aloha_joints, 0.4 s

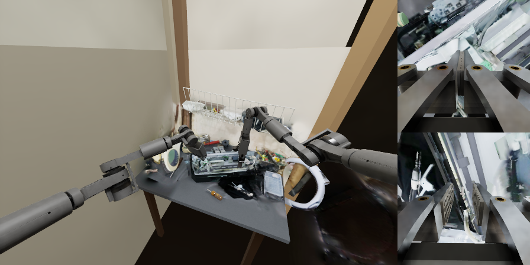R joints -27 80 81 -44 32 101 -57, 665 -243 106, 1 0 -100, 97 -26 1, 24. L joints 9 105 -45 -38 -44 66 -27, 703 -22 110, 42 -28 -87, -54 -84 1, 0. Torso joints 26. Base. Camera 53 -2 675, 87 1 -50, 0 -100 -1
[0.156, 1.828, -0.782, -0.668, -0.763, 1.154, -0.465, 0.00, -0.471, 1.400, 1.410, -0.776, 0.560, 1.765, -1.001, 0.30, 0.026, 0.000, 0.000, 0.000]

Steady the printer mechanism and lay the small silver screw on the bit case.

[0.152, 1.837, -0.781, -0.641, -0.767, 1.137, -0.453, 0.00, -0.473, 1.404, 1.414, -0.766, 0.556, 1.755, -1.003, 0.29, 0.026, 0.000, 0.000, 0.000]
